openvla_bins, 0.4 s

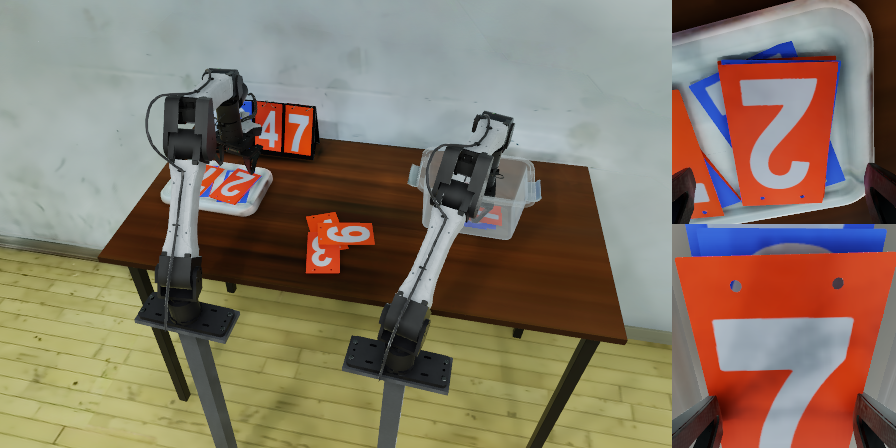R 356 -39 1382, -1 75 66, 23 -65 73, 73. L -267 -158 1447, 0 75 67, 90 29 -33, 96. Camera 943, 0 -74 -68

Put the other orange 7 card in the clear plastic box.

128 127 128 128 128 128 224 128 128 128 128 128 128 251
